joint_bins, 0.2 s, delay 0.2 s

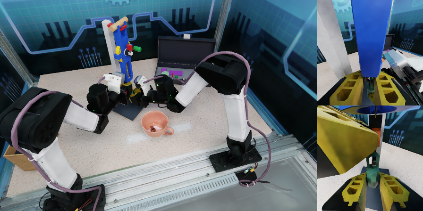R joints 38 114 46 53 -16 -4, 372 39 105, 57 79 -24, 81 -58 0, 23. L joints -31 97 32 62 9 0, 372 50 177, 76 -64 -6, -64 -76 0, 17. Camera -225 73 694, 64 -17 -75, -26 -96 0

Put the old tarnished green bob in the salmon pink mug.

128 126 125 129 128 128 0 128 128 128 128 128 128 0
